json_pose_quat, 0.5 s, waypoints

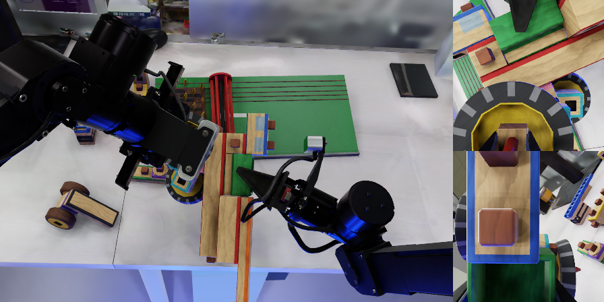R 319 -27 173, 39 92 9, 52 -14 -84, 52. L 327 71 239, 35 -49 -80, -76 36 -55, 20. Camera -10 8 700, 57 0 -82, 7 -100 5
{"right": {"position": [0.319, -0.027, 0.173], "rotation": [0.653, -0.673, -0.055, -0.343], "gripper": 0.052}, "left": {"position": [0.327, 0.071, 0.239], "rotation": [0.032, -0.472, 0.823, -0.315], "gripper": 0.020}}

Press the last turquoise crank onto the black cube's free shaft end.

{"right": {"position": [0.316, -0.026, 0.174], "rotation": [0.656, -0.670, -0.061, -0.341], "gripper": 0.011}, "left": {"position": [0.324, 0.071, 0.239], "rotation": [0.030, -0.472, 0.828, -0.303], "gripper": 0.000}}
